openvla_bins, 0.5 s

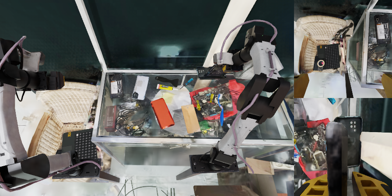R 383 -156 879, -21 16 96, 0 -99 16, 17. L -375 -59 663, 0 -2 100, 100 -6 0, 94. Camera 865, -1 -46 -89

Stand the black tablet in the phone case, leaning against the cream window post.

128 108 130 143 128 129 80 128 128 128 128 128 128 255
